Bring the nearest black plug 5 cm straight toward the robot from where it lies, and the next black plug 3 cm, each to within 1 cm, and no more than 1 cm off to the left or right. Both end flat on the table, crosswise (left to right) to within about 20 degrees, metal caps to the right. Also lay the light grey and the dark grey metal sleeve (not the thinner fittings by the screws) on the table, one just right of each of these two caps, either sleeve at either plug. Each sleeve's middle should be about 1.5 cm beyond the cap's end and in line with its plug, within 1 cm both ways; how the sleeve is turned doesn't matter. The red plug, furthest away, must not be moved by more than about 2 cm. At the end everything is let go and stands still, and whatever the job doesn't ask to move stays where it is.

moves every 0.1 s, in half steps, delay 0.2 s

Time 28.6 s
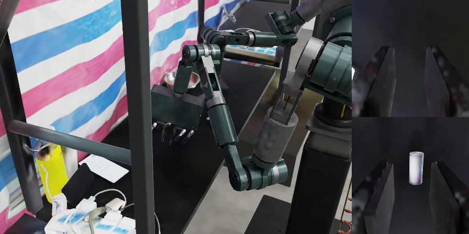C533 R529695562497600510473490596021e599637604 L491676496480598505595521479017e539659436

hold
R498502501
R498504501
R500504500
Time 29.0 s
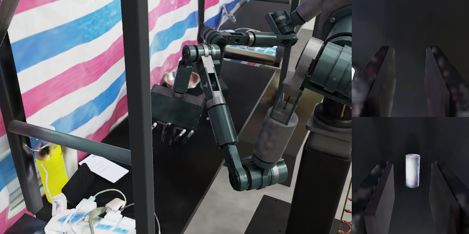C533 R529696562497599510474490596021e599637605 L491676496480598505595521479017e539659436

R500506500e496492509
R500506500e496492509
hold
hold
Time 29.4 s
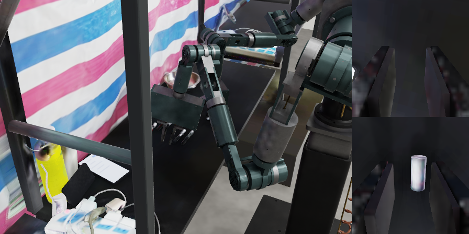C533 R529697562497600509474490596021e599637605 L491676496480598505595521479017e539659436

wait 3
R501502502
R499504503
R499504503
hold
R500504500
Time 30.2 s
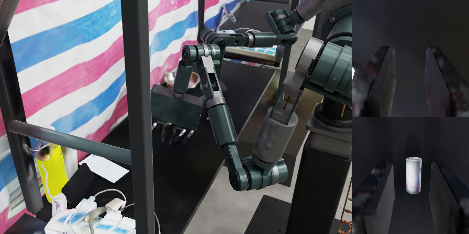C533 R529698562497599510474490596021e599637606 L491676496480598505595521479017e539659436

R500504500
R499504503
R498506501
R500504500
